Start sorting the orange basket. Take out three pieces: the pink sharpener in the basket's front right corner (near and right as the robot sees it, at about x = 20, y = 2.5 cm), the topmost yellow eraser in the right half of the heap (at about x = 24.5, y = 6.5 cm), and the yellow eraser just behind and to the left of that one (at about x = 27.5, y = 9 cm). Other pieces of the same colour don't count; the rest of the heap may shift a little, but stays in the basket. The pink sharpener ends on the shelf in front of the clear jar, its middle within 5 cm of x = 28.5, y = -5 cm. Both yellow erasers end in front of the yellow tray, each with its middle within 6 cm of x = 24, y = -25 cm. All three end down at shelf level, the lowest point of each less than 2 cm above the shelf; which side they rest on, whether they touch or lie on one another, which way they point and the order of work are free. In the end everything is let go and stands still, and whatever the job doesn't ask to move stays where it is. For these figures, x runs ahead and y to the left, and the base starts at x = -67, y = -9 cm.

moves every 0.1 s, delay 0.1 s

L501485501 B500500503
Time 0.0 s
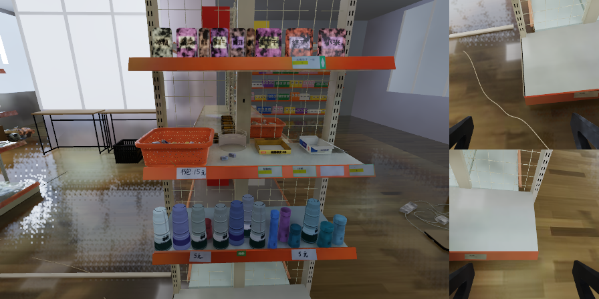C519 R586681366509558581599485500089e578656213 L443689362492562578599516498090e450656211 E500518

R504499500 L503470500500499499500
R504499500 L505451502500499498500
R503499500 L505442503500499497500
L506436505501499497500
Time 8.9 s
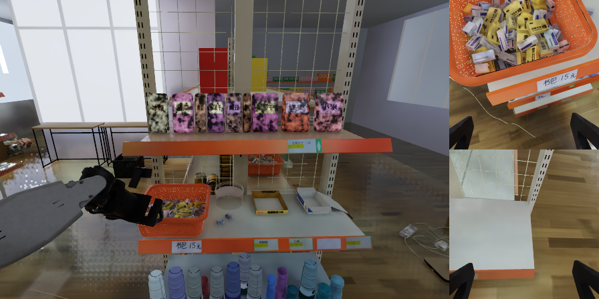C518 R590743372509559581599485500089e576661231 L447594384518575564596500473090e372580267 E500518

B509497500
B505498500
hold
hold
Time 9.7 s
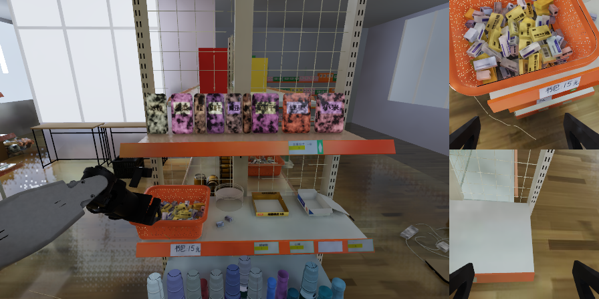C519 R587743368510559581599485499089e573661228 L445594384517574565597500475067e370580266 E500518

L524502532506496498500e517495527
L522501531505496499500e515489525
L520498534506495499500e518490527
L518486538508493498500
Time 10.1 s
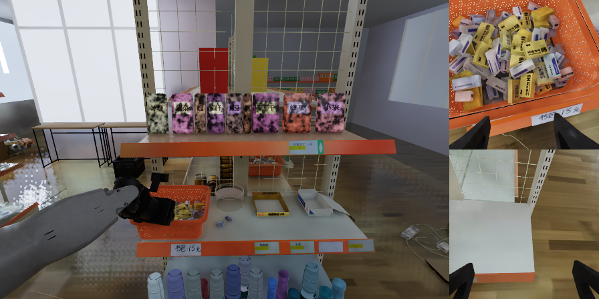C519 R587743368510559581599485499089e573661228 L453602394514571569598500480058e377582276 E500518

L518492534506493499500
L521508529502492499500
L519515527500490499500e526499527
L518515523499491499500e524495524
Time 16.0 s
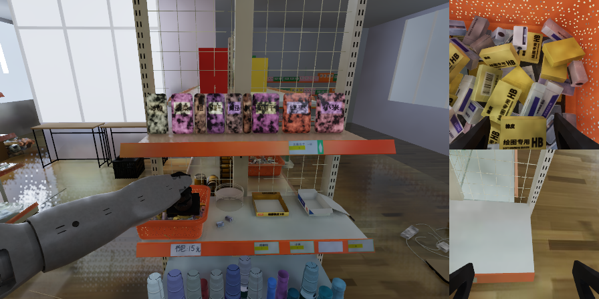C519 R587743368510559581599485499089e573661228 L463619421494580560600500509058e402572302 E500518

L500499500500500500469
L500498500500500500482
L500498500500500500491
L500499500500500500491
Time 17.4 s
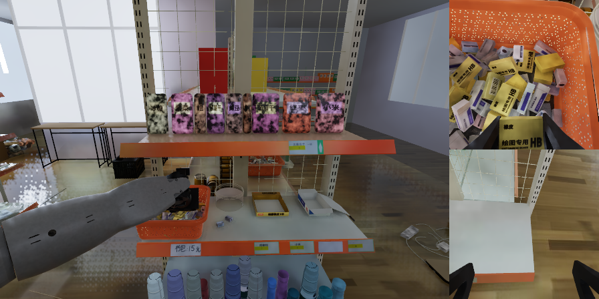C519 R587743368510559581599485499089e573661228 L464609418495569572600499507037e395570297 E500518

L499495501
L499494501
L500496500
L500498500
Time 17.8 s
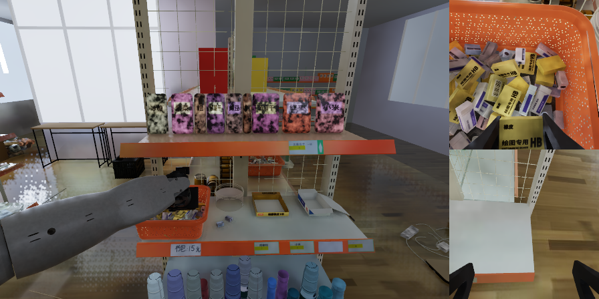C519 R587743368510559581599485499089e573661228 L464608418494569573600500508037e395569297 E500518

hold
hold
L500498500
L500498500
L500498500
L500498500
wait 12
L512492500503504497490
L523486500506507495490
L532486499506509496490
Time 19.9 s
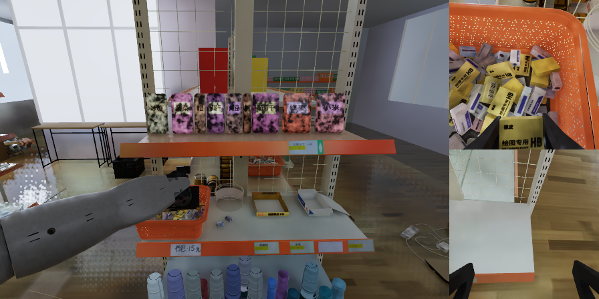C519 R587743368510559581599485499089e573661228 L467606418499567574600497505037e395569298 E500518

L536489499505508498490
L538491499504508499490
L530494499502506499490
L530496499501505500490
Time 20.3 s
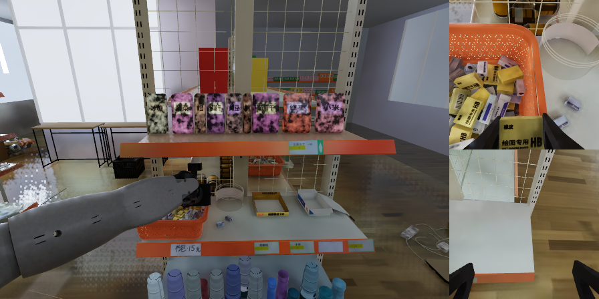C519 R587743368510559581599485499089e573661228 L479603418509562578600494494037e397569299 E500518

L533498500501505501490
L539497501501506501490
L530498500500505501490
L529502501498505501490
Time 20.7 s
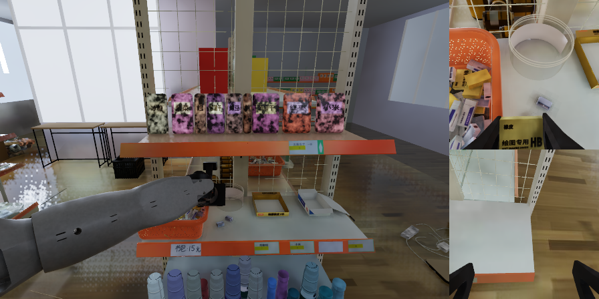C519 R587743368510559581599485499089e573661228 L491602418514561578599494487037e403569303 E500518

L532505503497505502490
L535507504496504503490
L528504501497504502490
L531505501496504502490
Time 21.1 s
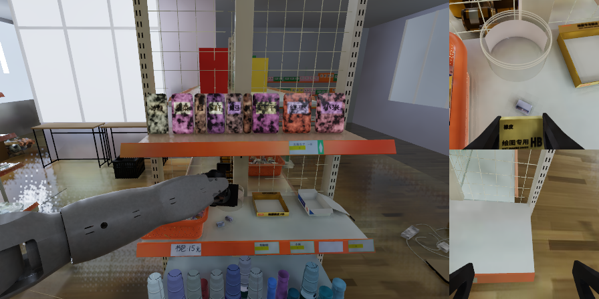C519 R587743368510559581599485499089e573661228 L502604420516564575598496483037e411569308 E500518

L532509503495504502490
L534511505494504503490
L527507501496504502490
L530507501496504502490
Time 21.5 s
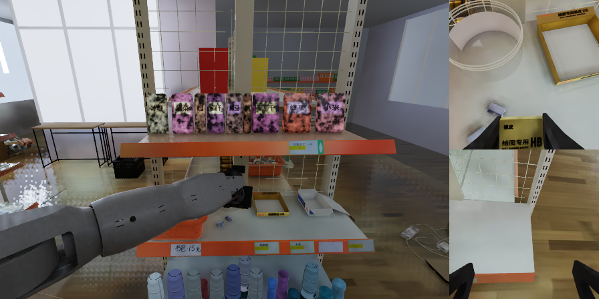C519 R587743368510559581599485499089e573661228 L513608421517569570598498478037e421569312 E500518

L533511502495504502490
L533513506494503503490
L527509501495503502490
L528511500496504501490
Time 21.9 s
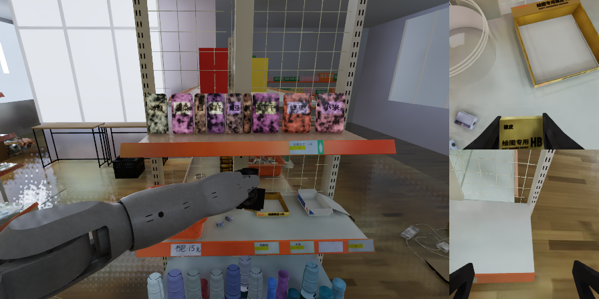C519 R587743368510559581599485499089e573661228 L523612423518574565597499474037e432570316 E500518

L528514501495504502490
L516512503496501502490
L514512501498501501490
L516513499498502501490
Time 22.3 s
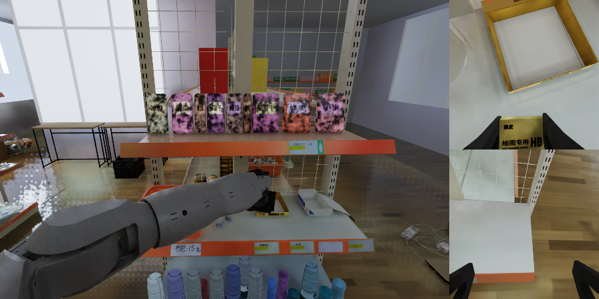C519 R587743368510559581599485499089e573661228 L532616424519577561596500471037e442570318 E500518

L512514501
L508511499
L505511498
L503509499
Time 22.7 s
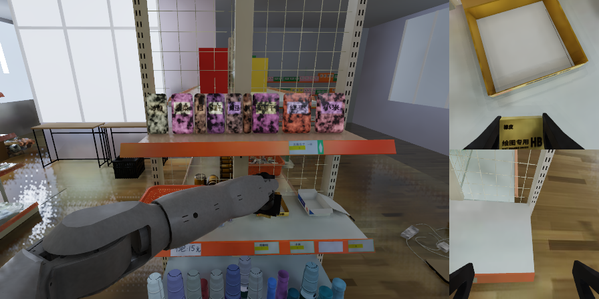C519 R587743368510559581599485499089e573661228 L536620424520578560595500469037e446571318 E500518

L501509500
L501510500
L503509500
L504509500
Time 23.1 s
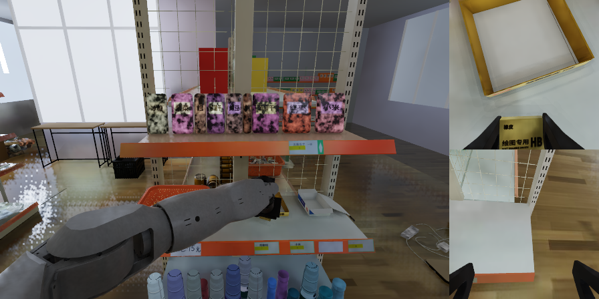C519 R587743368510559581599485499089e573661228 L536623424519578560595500469037e447573318 E500518

L504508500
L502505499499500500519
L501502499499500500519
L500501499500501500513
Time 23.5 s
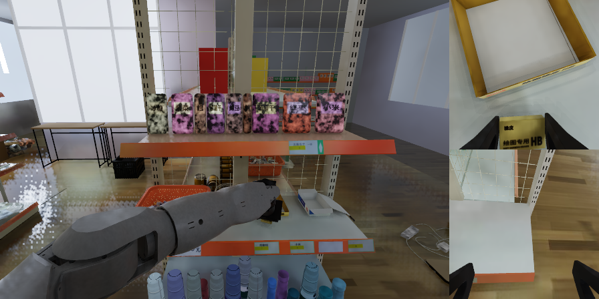C519 R587743368510559581599485499089e573661228 L537625424519578559595500469047e448574318 E500518

hold
hold
hold
hold
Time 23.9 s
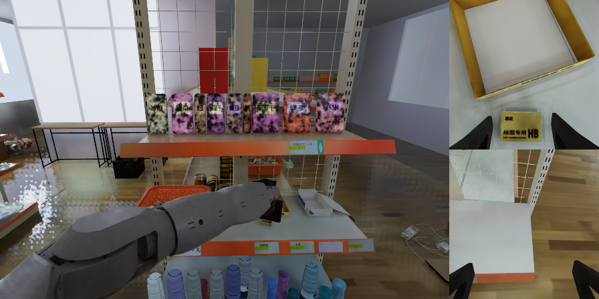C519 R587743368510559581599485499089e573661228 L538625424520578559595499469054e448574318 E500518

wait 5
L500498500
hold
Le502503499
Le502503499
hold
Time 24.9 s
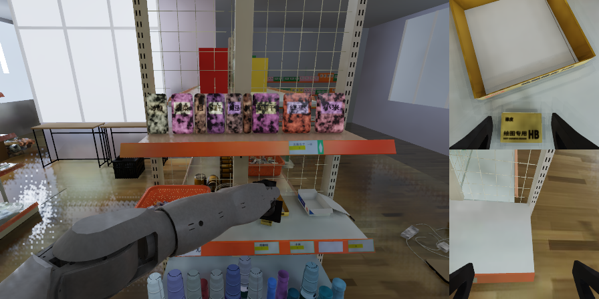C519 R587743368510559581599485499089e573661228 L538625425520578560595500469054e448574318 E500518

hold
L500496501
L500497501
L501497500
L500498500
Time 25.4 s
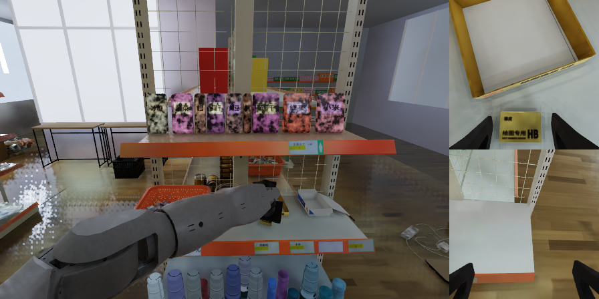C519 R587743368510559581599485499089e573661228 L538626424520578559595500468054e448575318 E500518

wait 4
L500498500
L500498500
L500498500
L500498500
hold
hold
L496485499
L493472498
L482466498502500498486
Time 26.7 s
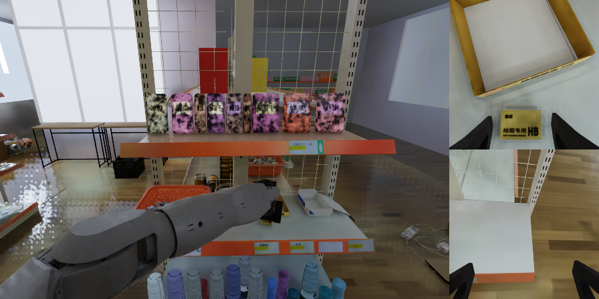C519 R587743368510559581599485499089e573661228 L537625423520579559595500468054e447575318 E500518

L471464500505499497486
L462469500507499496493
L458478500508499496500
L460483499507499496500
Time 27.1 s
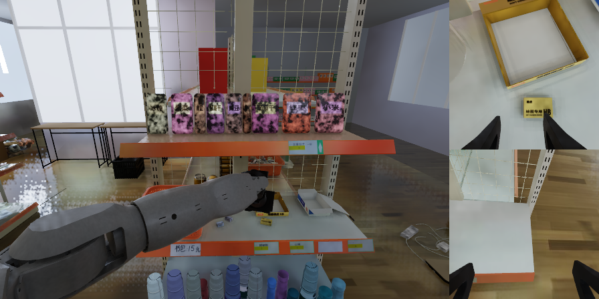C519 R587743368510559581599485499089e573661228 L528613422523574563595498468039e434571316 E500518

L462484498507499496500
L463484497508500496500
L463484497508500495500
L461486498507500495500
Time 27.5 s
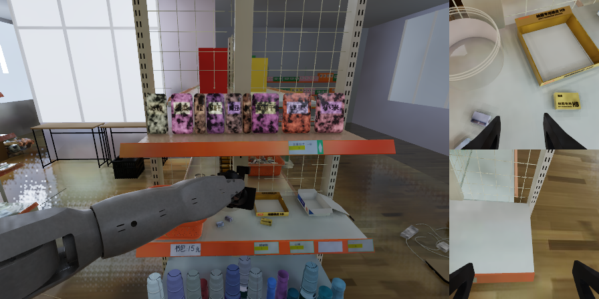C519 R587743368510559581599485499089e573661228 L514607421527565571595496468039e418571311 E500518

L459488499506500496500e464507480
L459490499506500497500e466508479
L461495498505501497500
L460498499503502498500
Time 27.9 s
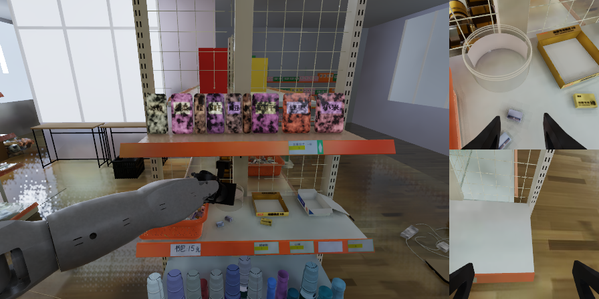C519 R587743368510559581599485499089e573661228 L500602421531557576594494466039e405572304 E500518

L459496501503502498500
L459496504503503499500
L459498504501504500500e479501483
L459500504500504501500e482501485
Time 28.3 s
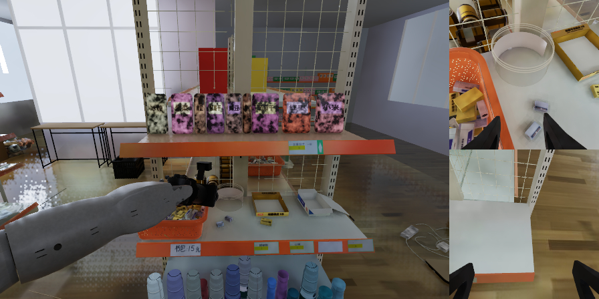C519 R587743368510559581599485499089e573661228 L486601420537554576592493461039e395572297 E500518

L459505504498506502500
L459510504496507504500
L459509505495506505500
L464505505495507506500
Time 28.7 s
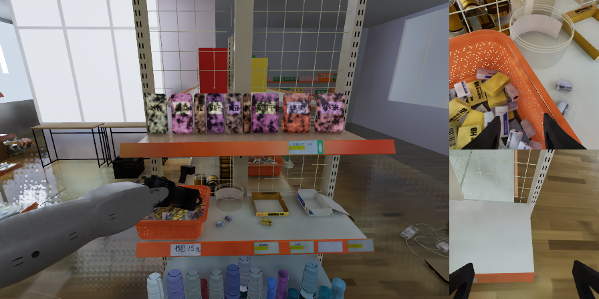C519 R587743368510559581599485499089e573661228 L472607421543559569587494452040e390572292 E500518

L471499506496507505500
L476499506497506505500
L484500503497504504500
L488503502497503504500
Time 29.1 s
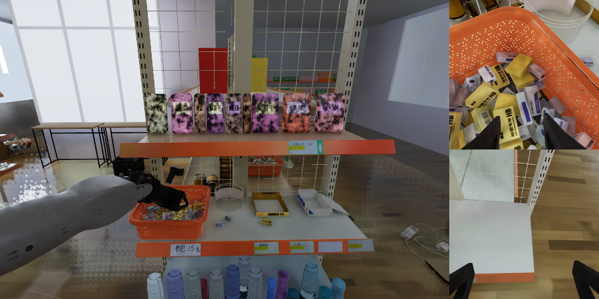C519 R587743368510559581599485499089e573661228 L461610422544566561583496444040e388568292 E500518

L491503501497503503500
L493502502497503504500
L495500502497503503500
L498497502e503501503
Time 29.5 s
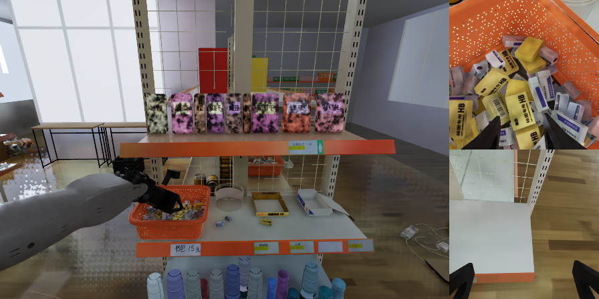C519 R587743368510559581599485499089e573661228 L456613422543571556580497441040e389567293 E500518

L500498502499500502500e504503503
L501503501498500503500
L502511498496501505500
L503508499496501504500
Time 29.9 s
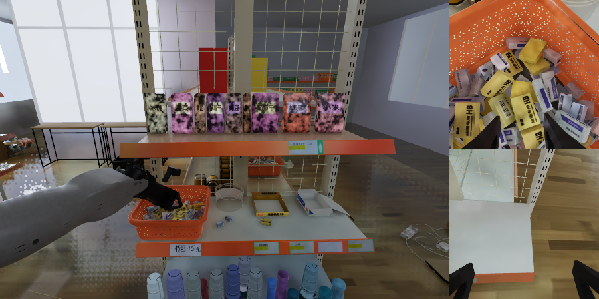C519 R587743368510559581599485499089e573661228 L456613423541574554580499440040e390567294 E500518

L503499501
L501496501
L500496501
L500496501
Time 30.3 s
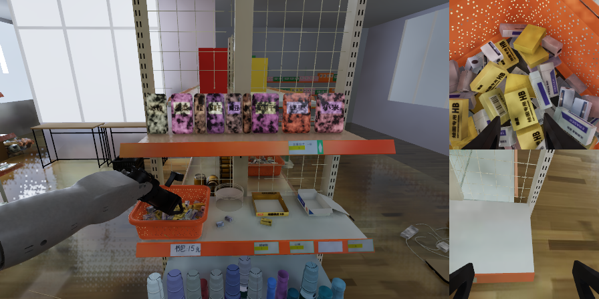C519 R587743368510559581599485499089e573661228 L456616422539577551580499440040e392567295 E500518

L500496501
L500496500
L500496500
L500497500
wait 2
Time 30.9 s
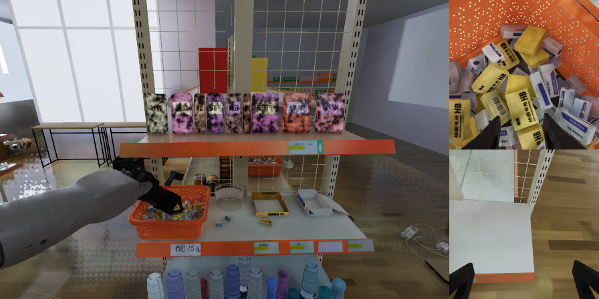C519 R587743368510559581599485499089e573661228 L456616422539577551580499440040e392567295 E500518

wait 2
L501503500499499502500
L502506500497499504500
L503508500496499504500
L505508500497500504500
L503505500498500502500
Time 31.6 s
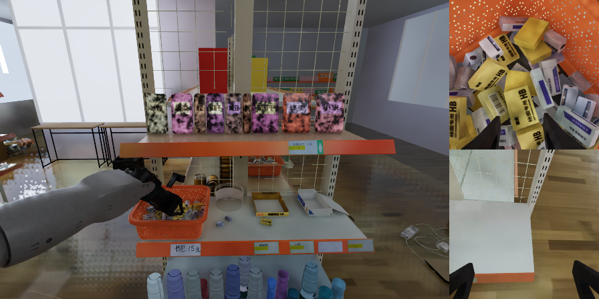C519 R587743368510559581599485499089e573661228 L457618422536580548580500440040e393567297 E500518

L500505501499499502500
L499505501498499502500
L500506500
L501507500499500502500
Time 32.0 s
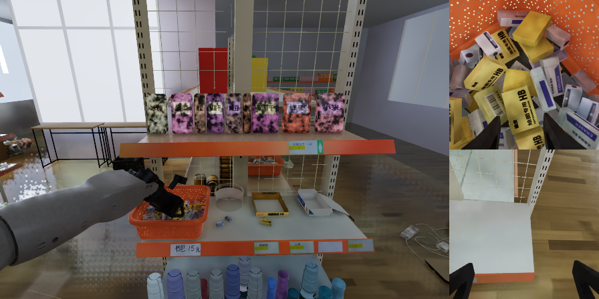C519 R587743368510559581599485499089e573661228 L457620422533582547581501441040e395567298 E500518

L502507499499500502500
L501508499
L501506499
L500502500
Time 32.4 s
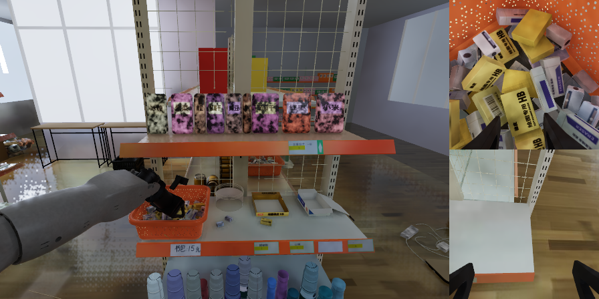C519 R587743368510559581599485499089e573661228 L457621423532583547581502441040e396567298 E500518

L500502500
L500502500
L500502500
L500502500
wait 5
L500497500
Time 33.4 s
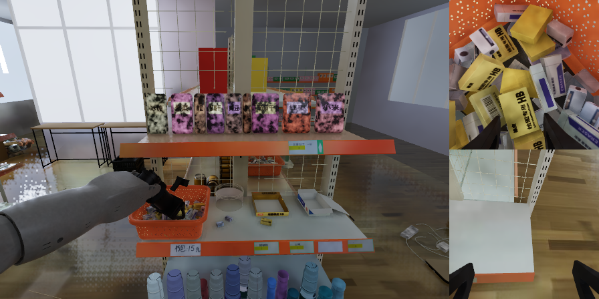C519 R587743368510559581599485499089e573661228 L457622422531583546581503441040e396567299 E500518

L500497500
L500498500
hold
L500498500
L500498500
L500498500
L500498500
L499498500
L500498500
hold
L500498500
L499498500
L500498500
L500498500499500500475
L500498501499500500475
L501498500499500500485
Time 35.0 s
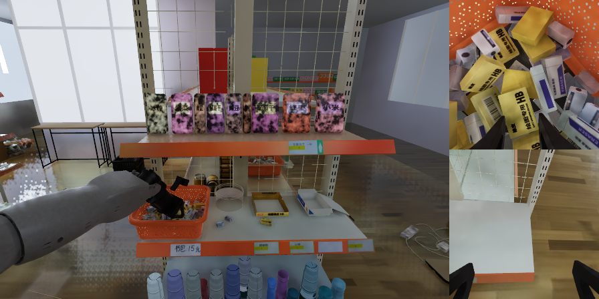C519 R587743368510559581599485499089e573661228 L457622423531583547581503441030e396567299 E500518

L500499500499500501486
L500499499500500500486
L500493499502500498490
L499485500504499496490
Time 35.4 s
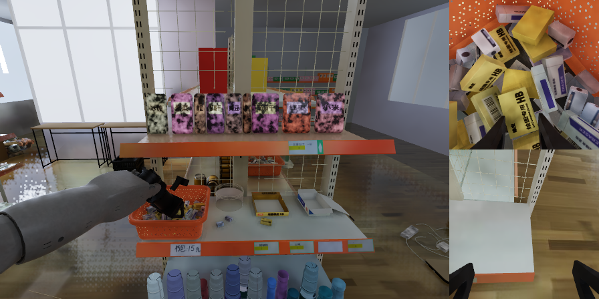C519 R587743368510558581599485499089e573661228 L457622423531583546581503441030e396567299 E500518

L499482500505499494490
L497481500506499494490
L496481499507499494490
L498481498508499493490
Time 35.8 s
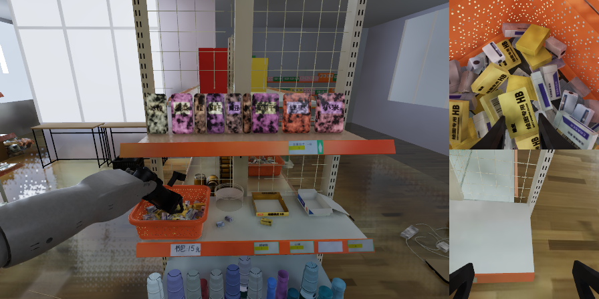C519 R587743368510558581599485499089e573661228 L457616423536578552582501442030e393567296 E500518

L499481498509500492490
L498482498509500493490
L497490499505499496490
L499496499
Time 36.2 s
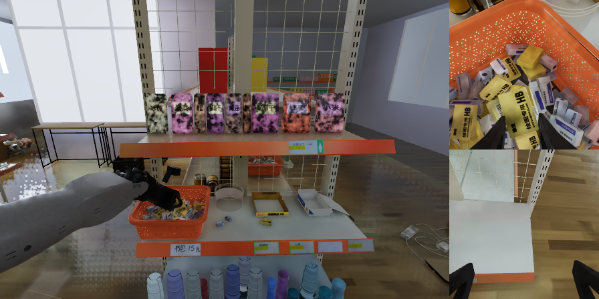C519 R587743368510558581599485499089e573661228 L457609422542568560582500443030e388568291 E500518

L500497500
L502496500
L502496501
L502496501
L501496501
